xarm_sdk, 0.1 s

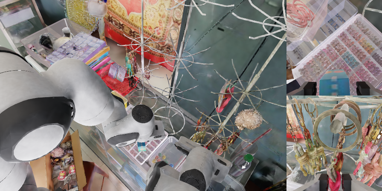R 543 24 158, 74 12 -67, 17 -99 1, 17. L 423 259 87, 9 11 -99, 76 -65 0, 53. Camera 147 -3 888, 46 42 -78, 68 -74 0
right.set_servo_cartesian([543.3, 24.1, 157.9, 179.2, -48.2, 10.2])
right.set_gripper_position(188)
left.set_servo_cartesian([423.3, 259.2, 86.8, -179.8, -8.1, 49.2])
left.set_gripper_position(573)

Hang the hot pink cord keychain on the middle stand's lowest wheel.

right.set_servo_cartesian([540.1, 23.6, 164.0, 179.9, -47.7, 9.7])
right.set_gripper_position(151)
left.set_servo_cartesian([422.1, 263.2, 106.9, -179.9, -8.1, 49.2])
left.set_gripper_position(587)
